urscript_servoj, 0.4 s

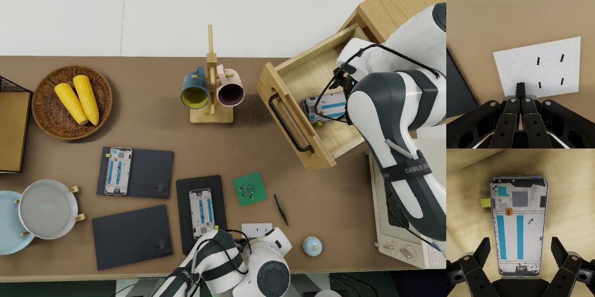R joints -2 29 10 -68 -4 96 -91, 692 -312 236, -1 1 -100, 99 16 0, 88. L joints -39 13 -23 -125 7 137 -53, 285 -87 14, 0 0 -100, -18 -98 0, 1. Camera 468 28 873, 16 -4 -99, -2 -100 3
servoj([-0.0385, 0.4978, 0.1726, -1.1930, -0.0652, 1.6728, -1.5944]) # right
rq_move(0) # right
servoj([-0.6864, 0.2237, -0.4053, -2.1863, 0.1147, 2.3877, -0.9323]) # left
rq_move(251) # left

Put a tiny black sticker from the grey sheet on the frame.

rq_move(1) # right
servoj([-0.6705, 0.1445, -0.4062, -2.1774, 0.0608, 2.3060, -0.9042]) # left
rq_move(255) # left
